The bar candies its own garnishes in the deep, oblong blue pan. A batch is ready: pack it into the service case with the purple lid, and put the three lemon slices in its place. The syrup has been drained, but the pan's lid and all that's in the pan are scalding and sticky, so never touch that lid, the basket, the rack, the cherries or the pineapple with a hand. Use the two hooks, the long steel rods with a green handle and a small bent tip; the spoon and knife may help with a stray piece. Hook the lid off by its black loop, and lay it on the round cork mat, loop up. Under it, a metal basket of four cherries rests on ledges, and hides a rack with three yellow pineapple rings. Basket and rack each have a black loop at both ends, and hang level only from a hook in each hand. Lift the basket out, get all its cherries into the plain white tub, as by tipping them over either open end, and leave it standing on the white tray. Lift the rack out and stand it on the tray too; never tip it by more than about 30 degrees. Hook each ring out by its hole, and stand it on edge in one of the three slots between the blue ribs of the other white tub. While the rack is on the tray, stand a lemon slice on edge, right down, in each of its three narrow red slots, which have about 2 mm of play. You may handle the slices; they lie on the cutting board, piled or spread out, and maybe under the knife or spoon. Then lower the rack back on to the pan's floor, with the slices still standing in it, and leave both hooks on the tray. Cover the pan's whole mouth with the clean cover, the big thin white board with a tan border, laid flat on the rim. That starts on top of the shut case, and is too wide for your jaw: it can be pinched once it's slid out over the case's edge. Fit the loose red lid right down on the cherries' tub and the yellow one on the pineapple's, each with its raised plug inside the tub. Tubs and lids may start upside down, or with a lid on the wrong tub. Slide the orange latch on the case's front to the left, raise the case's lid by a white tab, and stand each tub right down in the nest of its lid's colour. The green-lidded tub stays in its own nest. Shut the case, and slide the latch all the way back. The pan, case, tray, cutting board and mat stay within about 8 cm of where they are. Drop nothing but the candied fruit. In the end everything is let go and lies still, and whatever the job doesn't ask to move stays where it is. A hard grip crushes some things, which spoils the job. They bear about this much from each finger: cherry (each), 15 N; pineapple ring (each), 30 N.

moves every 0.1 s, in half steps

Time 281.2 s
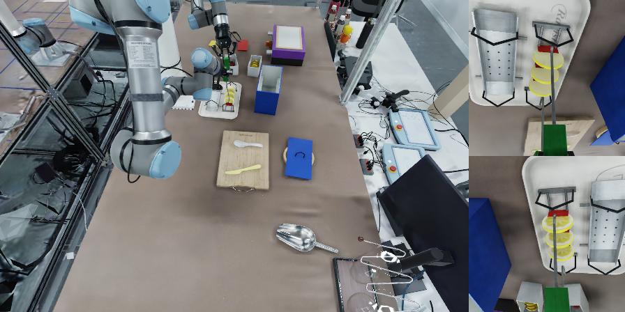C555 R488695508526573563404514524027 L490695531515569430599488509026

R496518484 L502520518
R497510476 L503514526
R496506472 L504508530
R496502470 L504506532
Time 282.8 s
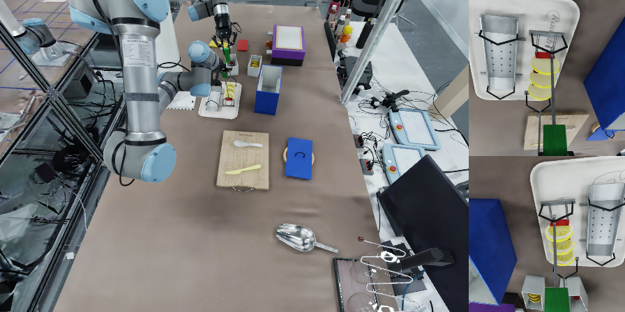C555 R487685502526573563404514524027 L490685537515570430599488509026

L502496502
R500504500
R500506500
R500506500
R500506500
R500506500
R500506500
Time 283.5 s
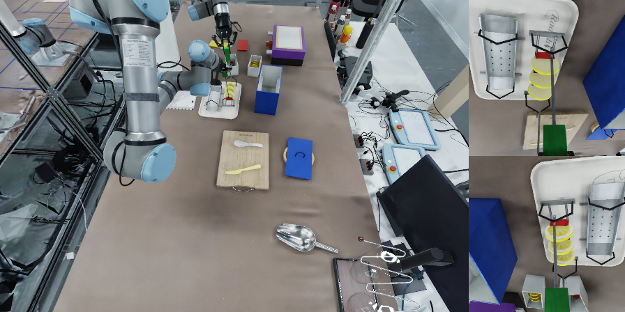C555 R487684502526573563404514524027 L490684537515570430599488509026

R500506500
R500506500
R500504500
hold
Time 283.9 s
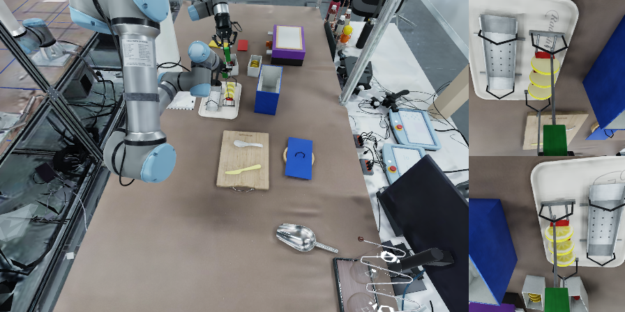C555 R488685502526573563404514524027 L490684538515570430599488509026

hold
hold
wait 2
R525460503 L528462500
R551422504500502498490 L555424503500500498490
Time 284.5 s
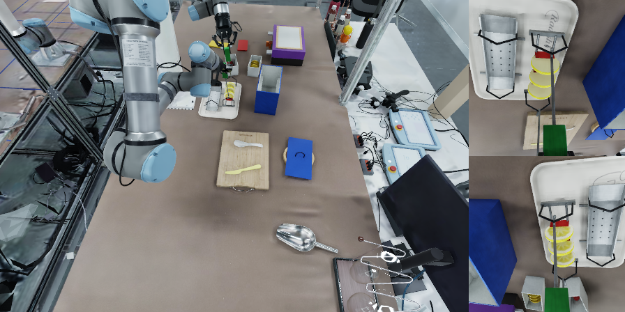C555 R488684502526573563404514524027 L491684538515570430599488509026

R575386507499504496490 L581388504
R592362507499504496490 L597362506498500496490
R600350508499506494490 L606350507
R577382504 L583382506
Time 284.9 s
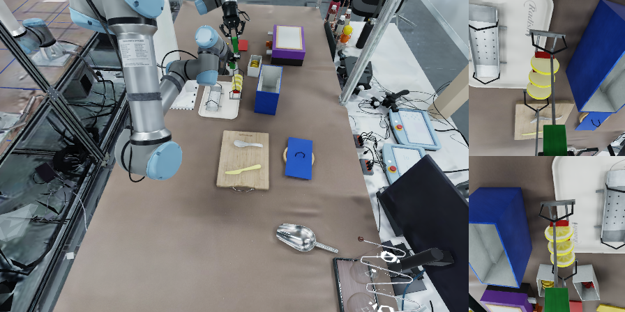C555 R498670503528573562404515525027 L502669538516569430599487509026

R579378504499504496490 L583380506499502496490
R575392505 L579394504
R577398504499504496490 L581400504499500496490
R571422503 L575422505
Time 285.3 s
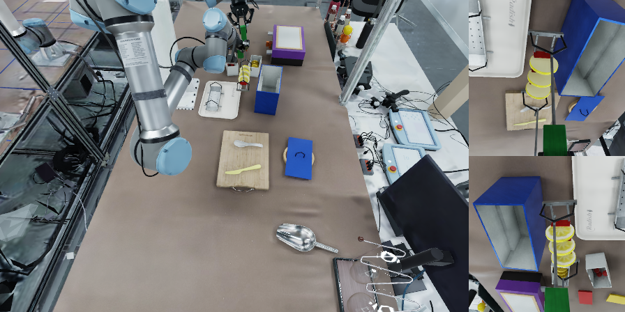C555 R507657504530573562405517526027 L512656539516569429599486509026

R563444504 L567446504
R557464503 L561466504499500496490
R551476504500504498490 L553478503
R549484502 L551484504
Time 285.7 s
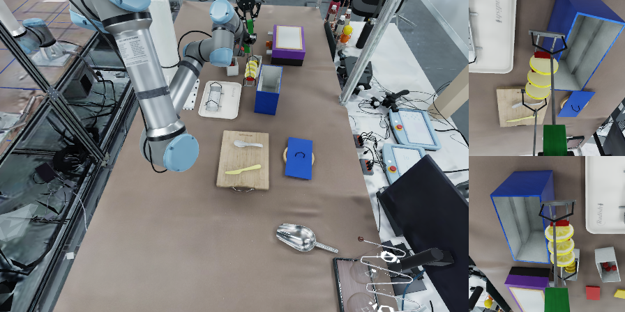C555 R514652504531572561405518527027 L519651539517568429598485509026

R549488502 L551488504
R549490502 L551490504
R547490502500504498490 L551490502
R547490504 L551492502498500498490
